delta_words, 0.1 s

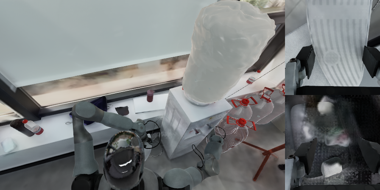R 647 1328 607, 3 74 68, 98 -15 11, 60. L 47 1078 375, 27 96 1, -89 24 39, 61. Camera 1529, 0 77 64, 100 0 0

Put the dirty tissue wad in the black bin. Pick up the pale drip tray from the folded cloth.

R right 1 tipaway 0 open 1 L right 9 down 3 near 13 cw 3 tipright 1 close 41
